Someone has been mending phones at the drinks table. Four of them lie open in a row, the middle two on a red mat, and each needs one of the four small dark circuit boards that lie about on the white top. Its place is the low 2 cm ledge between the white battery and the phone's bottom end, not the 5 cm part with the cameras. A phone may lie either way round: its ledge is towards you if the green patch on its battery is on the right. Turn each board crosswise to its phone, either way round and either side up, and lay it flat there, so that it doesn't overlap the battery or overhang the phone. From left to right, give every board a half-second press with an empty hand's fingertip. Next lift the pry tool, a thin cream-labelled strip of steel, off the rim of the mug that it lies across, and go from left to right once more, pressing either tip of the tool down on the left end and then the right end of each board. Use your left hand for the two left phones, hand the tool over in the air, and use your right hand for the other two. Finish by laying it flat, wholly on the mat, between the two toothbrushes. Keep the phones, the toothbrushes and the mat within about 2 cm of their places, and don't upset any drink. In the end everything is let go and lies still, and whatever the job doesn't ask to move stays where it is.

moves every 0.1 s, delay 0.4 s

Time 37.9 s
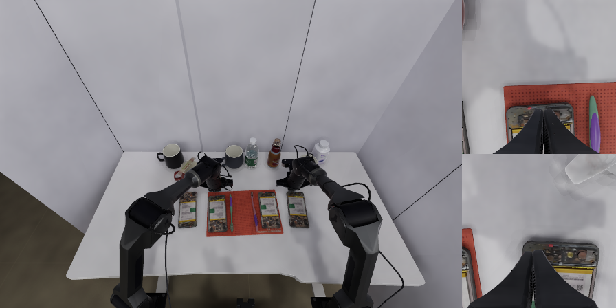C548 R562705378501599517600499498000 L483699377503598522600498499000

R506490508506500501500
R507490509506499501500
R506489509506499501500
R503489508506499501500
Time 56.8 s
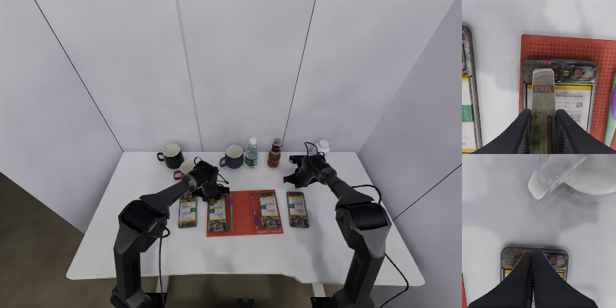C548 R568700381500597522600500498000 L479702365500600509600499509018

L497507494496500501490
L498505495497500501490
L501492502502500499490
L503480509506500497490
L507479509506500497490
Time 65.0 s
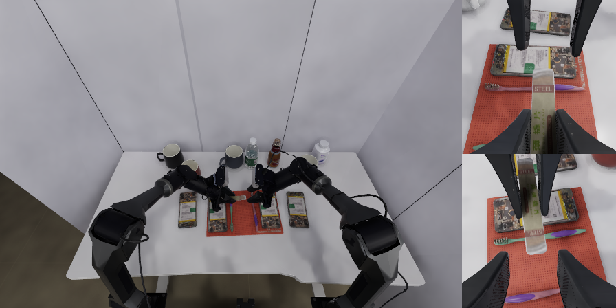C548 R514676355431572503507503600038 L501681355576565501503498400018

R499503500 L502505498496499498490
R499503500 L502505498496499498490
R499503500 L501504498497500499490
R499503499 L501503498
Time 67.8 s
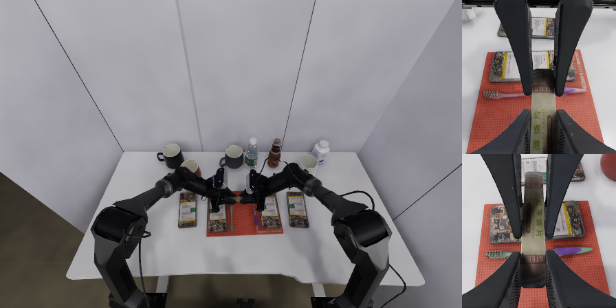C548 R508682355427568501502500600018 L502682355579562499499500400018

R502498501496506497490 L468480500498494503500
R503498501492511493490 L463482500496490507500
R506498501489516490490 L458488500494486509500
R507497502490517489490 L455494500493485509500
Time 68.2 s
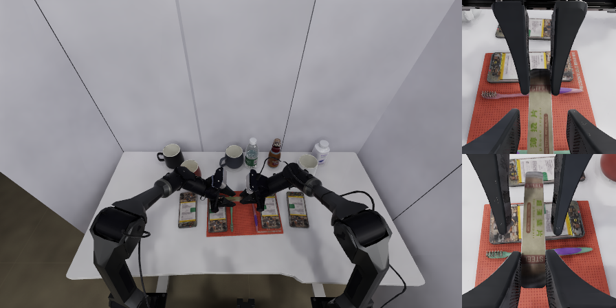C548 R508682355427568501502500600018 L500681355579561498498499400037

R506496502494512492490 L466499499495489507500
R507496503494513492490 L471501499495489507500
R509496504493515491490 L473502500495487508500
R512495504492518490490 L481501500496490506500
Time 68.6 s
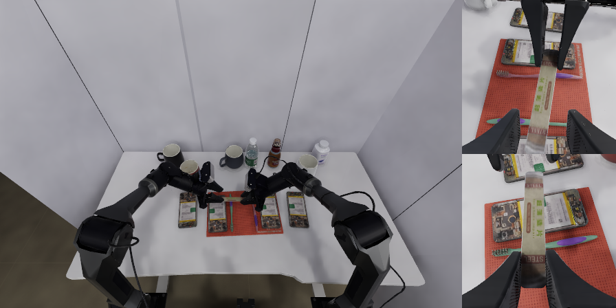C548 R509682354432573501513510599018 L489675356576565504509495401037

R514495504492520489490 L488500501499494504500
R516496504492520489490 L494500502501497502500
R517497504492520489490 L496500502
R519499505493520490490 L497500503
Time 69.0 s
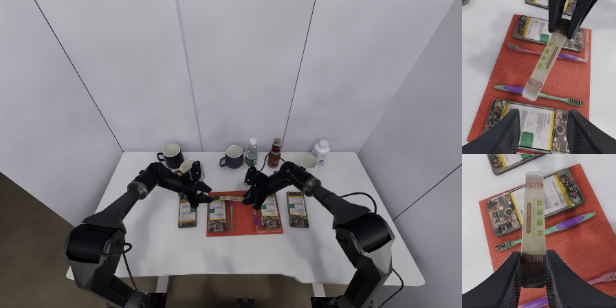C548 R511682354438578503527517595018 L480675355571570508520491403037

R520500504493521490490 L497499503
R522501505494521490490 L497499503
R522502505494521490490 L498500502
R522503506495521490490
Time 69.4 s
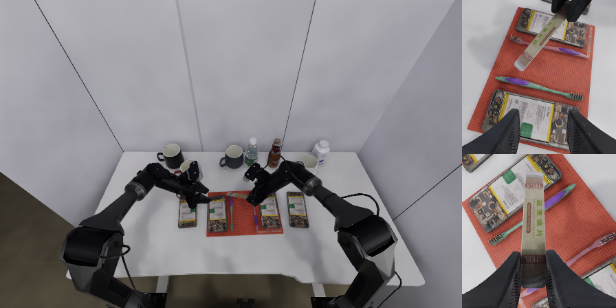C548 R516682356450586509553522582019 L478675355569572509525489404037

R521503506496522490490
R519504506497522490490
R517504506498522490490
R512502505499515493490
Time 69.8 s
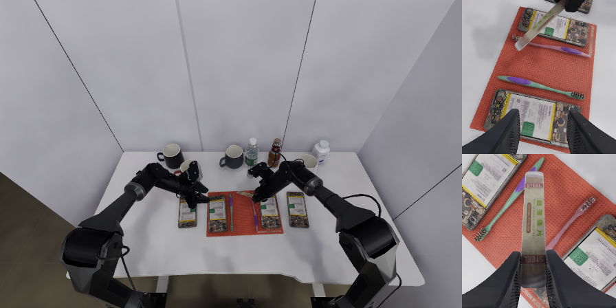C548 R522683357462592511572522565019 L477675355568573510525490404037

R510502504499515494490
R509503504499514494490
R508504503499513494490
R508505504500515493490
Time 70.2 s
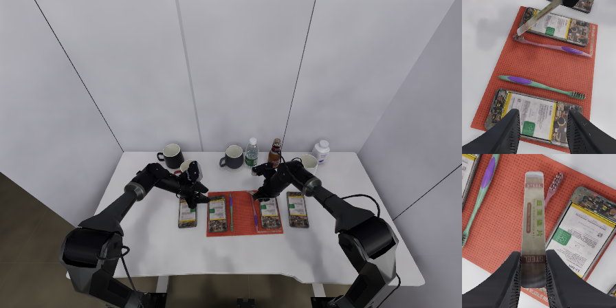C548 R528685358474596514588517545019 L477675355568573511525490404037

R508507504500517492490
R506505503500515493490
R506505503500516493490
R505506503501518492490
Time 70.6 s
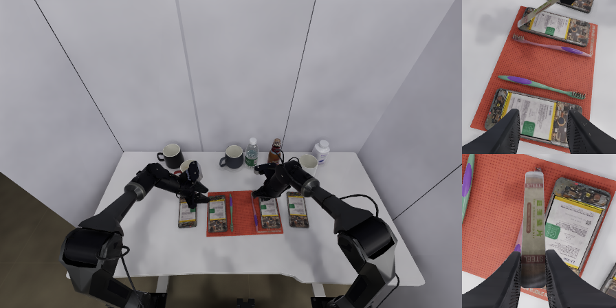C548 R530686359481597516594514530019 L477675355568573511525490404037

R504504503501514494490
R504502503501508496490
R503500503501503497490
R502499502
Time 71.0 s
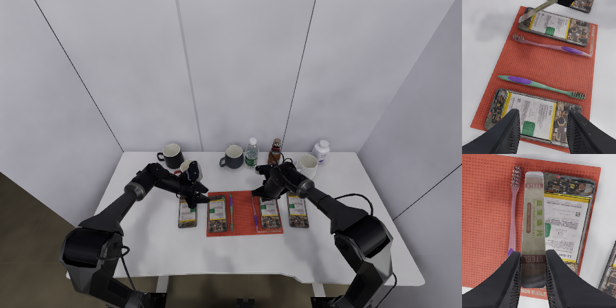C548 R531688359490598517599507513019 L477675355568573511525490404037

R502499502
R502500502
R502500502
hold
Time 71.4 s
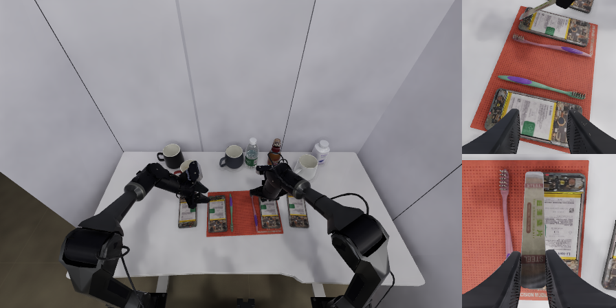C548 R532689359495598518600504504019 L477675355568573511525490404037

hold
hold
hold
R501506495497499499490
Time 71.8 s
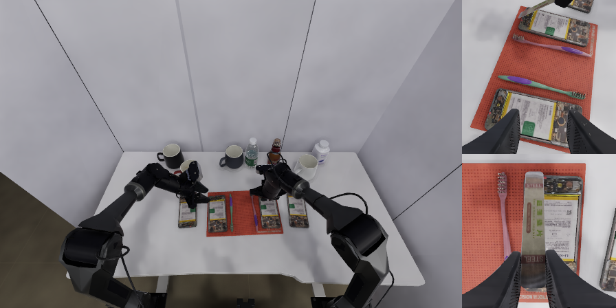C548 R532689360497598519600503503019 L477675355568573511525490404037

R502512491493498497490
R503516489492498497490
R503517489492499497490
R501511492494499499490
R501507493496499500490
R501505494497499500490
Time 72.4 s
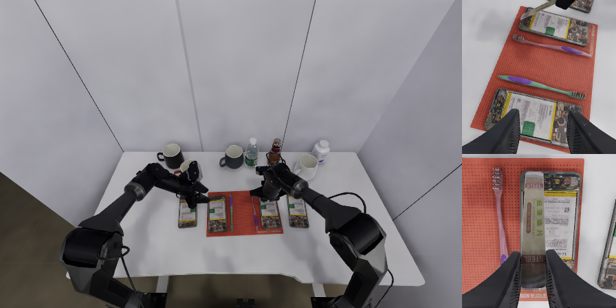C548 R533691359499599516600500504019 L477675355568573511525490404037

R501505495497500500490
R501505495497500500490
R501505494497500500490
R500504495
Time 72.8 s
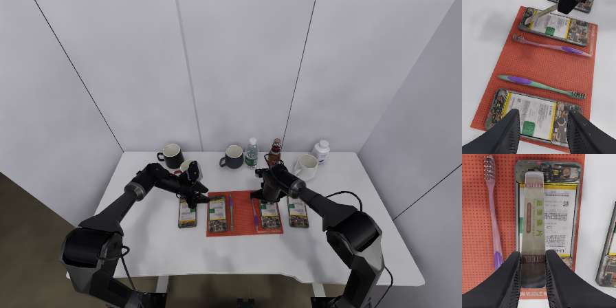C548 R534693358501599513600498505019 L477675355568573511525490404037

R500504495
R498493502502500502490
R496483508506499504490
R500483508506499503490
R505484509506500503490
R519488509505500502490
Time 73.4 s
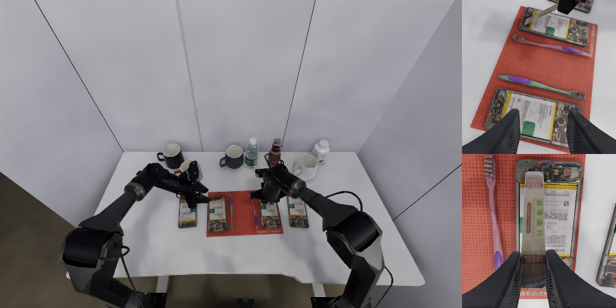C548 R533693358500599512600499505019 L477675355568573511525490404037

R533492509504501501490
R528492509504500501490
R514493509505500501490
R503493508505500501490
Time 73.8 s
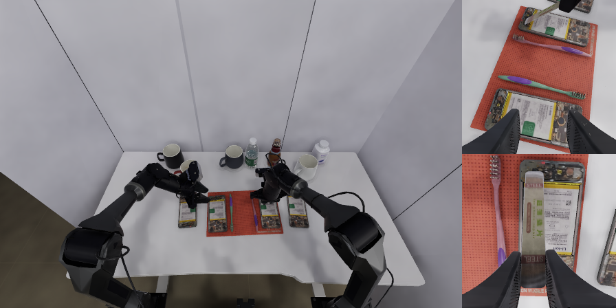C548 R534692357499599513600501506019 L477675355568573511525490404037

R499494507505500501490
R498495507504500501490
R498496506504500501490
R499497506503500501490
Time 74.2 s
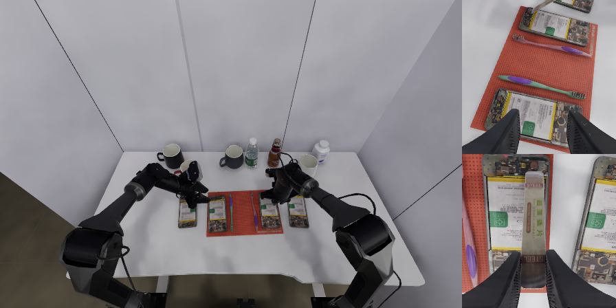C548 R543692357500599510600499505019 L477675355568573511525490404037

R500502503501500500490
R500506501500500499490
R500505501
R501504501
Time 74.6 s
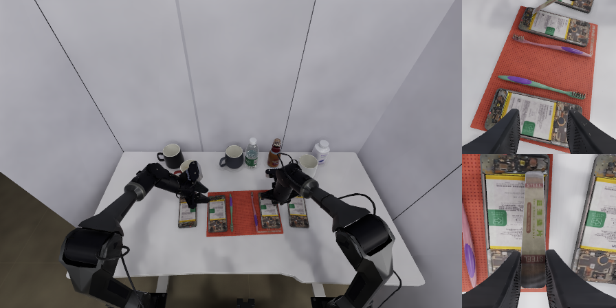C548 R543693356500600510600499505019 L477675355568573511525490404037

R501502501
R501502501
R501502501
R501502501
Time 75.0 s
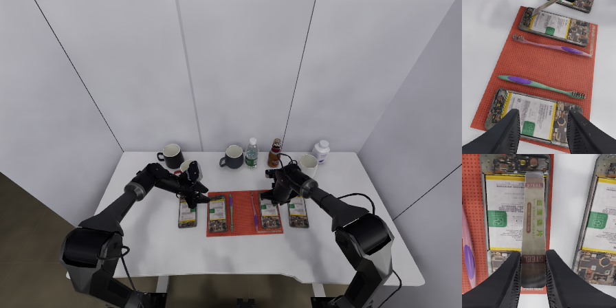C548 R543693357500600510600499505019 L477675355568573511525490404037

R500502501
R500502501
R498491507504500502490
R496481513509500503490
R500474513508501503490
R504469512506503503490
R518468514505504502490
R530470513504504502490
R529476511504503502490
R526482511504502502490
R522488509503502502490
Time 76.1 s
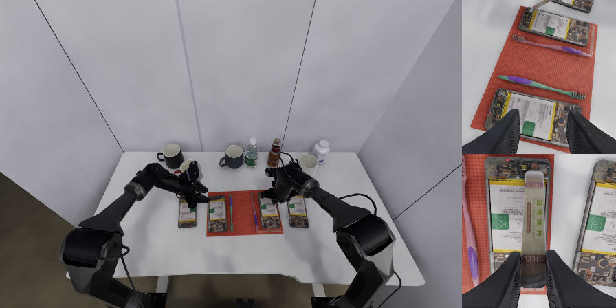C548 R543691358499599512600500504019 L477675355568573511525490404037

R520491508503502501490
R519491507503502501490
R514490507503501501490
R511491506503501501490
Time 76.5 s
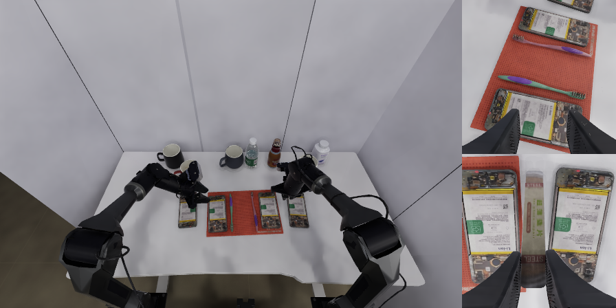C548 R553688360500599512600500500019 L477675355568573511525490404037

R508492506504501502490
R507494506504501502490
R506494507504501502490
R506493510505501502490
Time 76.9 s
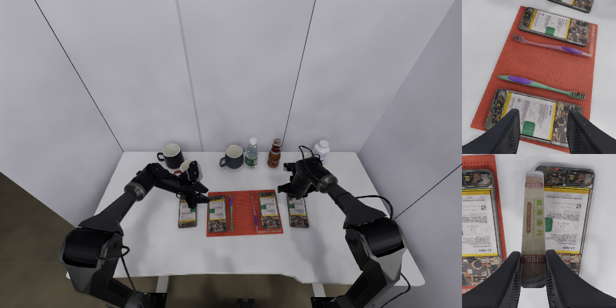C548 R559689360501599510600499498019 L477675355568573511525490404037

R504492510505501501490
R502491510505501501490
R501490509505501501490
R500490509505501502490
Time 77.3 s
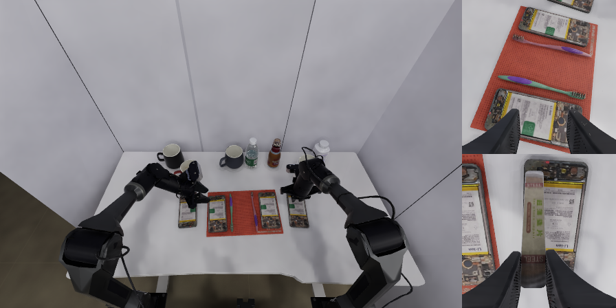C548 R561691359501600508600499497019 L477675355568573511525490404037

R500490509505501502490
R500491509505501502490
R500491508505500501490
R499491507504500501490
R499493505503500501490
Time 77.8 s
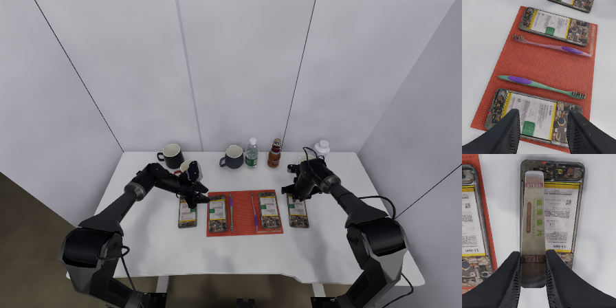C548 R562691359501600508600500496019 L477675355568573511525490404037

R499495503
R500498501
hold
hold
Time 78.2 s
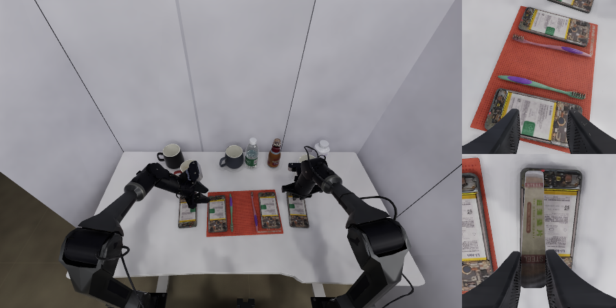C548 R562690361500599511600500496019 L477675355568573511525490404037

hold
R499506497498500499490
R499512493495501499490
R500516490493501499490
R501520487491501498490
R501518488492501498490
R501514489494501499490
R501510491495501499490
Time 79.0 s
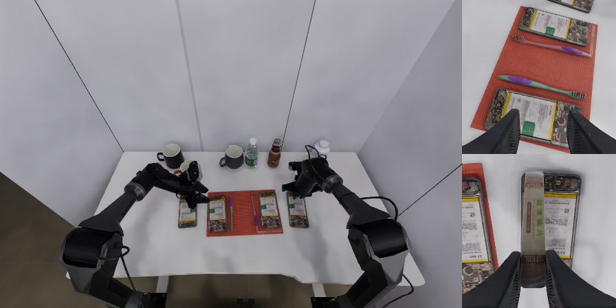C548 R562689361500599512600501496019 L477675355568573511525490404037

R501508492495501499490
R501507493496501499490
R501507493496501499490
R500506494497500499490
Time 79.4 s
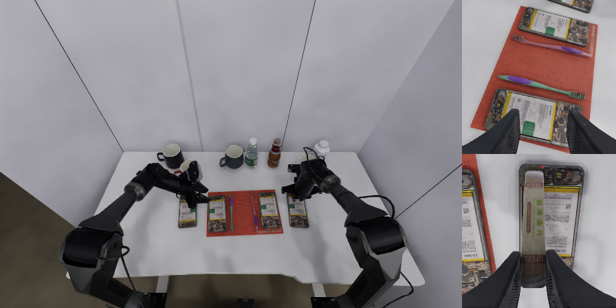C548 R562692360500600508600500496019 L477675355568573511525490404037

R500505495
R500494503502500500490
R499483510507500501490
R503483510507500501490
